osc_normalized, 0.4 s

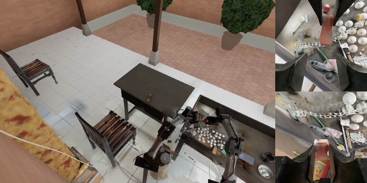R 521 -148 121, 37 20 -91, -91 -13 -40, 26. L 504 -53 144, 37 -86 -36, -89 -22 -39, 57. Camera -433 259 1379, 66 21 -72, 30 -95 0

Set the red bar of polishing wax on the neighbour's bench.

[0.003, -0.003, -0.003, 0.000, 0.000, 0.000, 1.00, 0.000, -0.002, 0.001, 0.002, -0.008, -0.011, -0.30]
